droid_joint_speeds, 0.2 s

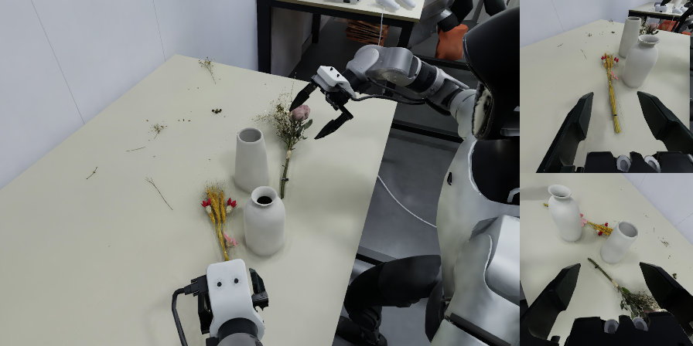R joints -33 -68 -5 -18 34 47 53, 317 -166 161, 55 61 -57, 82 -53 23, 82. L joints -27 56 14 7 -29 28 -71, 319 198 122, 51 -77 -38, -83 -56 3, 61. Camera 172 432 606, 28 -66 -70, -92 -38 0

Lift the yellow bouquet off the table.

[-0.42, -0.16, 0.37, 0.10, -0.24, -0.12, 0.14, 0.00, 0.44, 0.30, 0.19, -0.30, -0.03, 0.15, 0.05, 0.37]
